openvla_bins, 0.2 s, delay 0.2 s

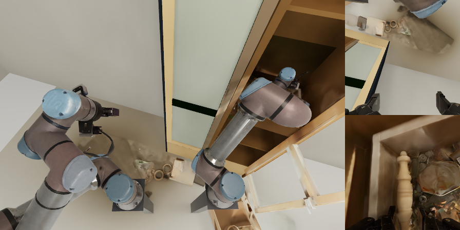R 730 -163 1249, 35 19 92, -33 94 -7, 38. L -287 -6 751, -2 7 100, -100 0 -2, 87. Camera 1062, 1 -52 -86

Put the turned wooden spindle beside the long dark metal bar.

128 128 128 128 128 128 1 128 128 128 128 128 128 254
